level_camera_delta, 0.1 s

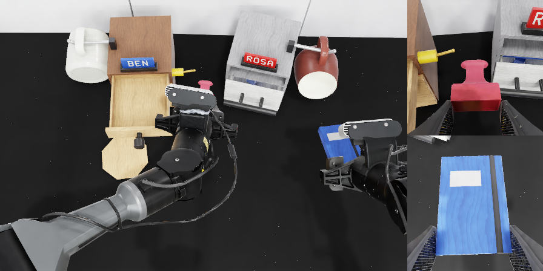R 253 704 255, -7 85 53, 99 1 11, 58. L -4 730 377, 13 57 81, 99 -1 -15, 41. Camera 884, 0 92 40, 100 0 0

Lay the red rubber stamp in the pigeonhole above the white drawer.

R529496481509496502494 L538508504504506500494
